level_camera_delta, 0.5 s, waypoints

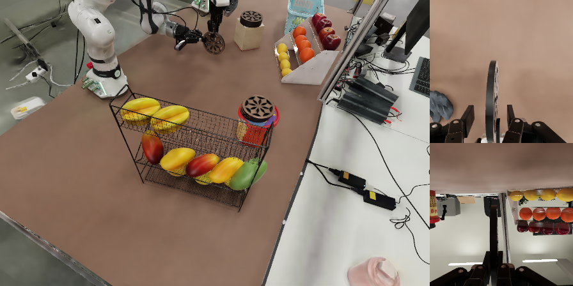R -11 731 1235, 91 0 -41, 41 0 91, 10. L 41 676 1211, 0 100 2, -42 2 -91, 49. Camera 871, 5 81 58, 100 -6 0

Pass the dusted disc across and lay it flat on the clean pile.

R500499501499500501490 L499503501497499501457
